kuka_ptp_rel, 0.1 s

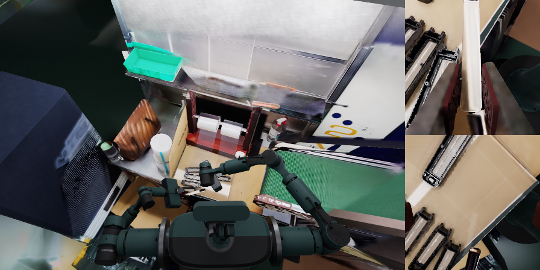R joints -6 117 146 64 94 -70 -23, 348 -5 132, 11 -17 -98, -90 -43 -2, 84. L joints -80 -75 136 -139 -23 80 23, 295 154 82, 17 -68 -72, -97 -24 0, 14. Camera -121 33 1369, 53 2 -85, -1 -100 -3

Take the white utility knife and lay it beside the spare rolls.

R: PTP_REL {A1 0.93, A2 -0.40, A3 -1.73, A4 1.66, A5 -1.99, A6 0.13, A7 -1.72}
R: GRIP(85.5)
L: PTP_REL {A1 1.28, A2 4.40, A3 -4.95, A4 -0.31, A5 -5.83, A6 -1.01, A7 3.17}
L: GRIP(0.0)
